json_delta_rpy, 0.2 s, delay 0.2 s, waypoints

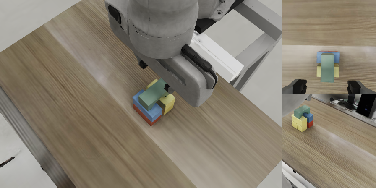R 289 157 147, 0 0 -100, 0 -100 0, 55. Camera 470 323 558, -29 -34 -90, -75 66 -1

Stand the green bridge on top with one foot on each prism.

{"arm": {"position": {"x": 0.5, "y": -2.2, "z": 2.2}, "rotation": {"roll": -0.1, "pitch": -0.4, "yaw": 0.4}, "grip": 0.72}}
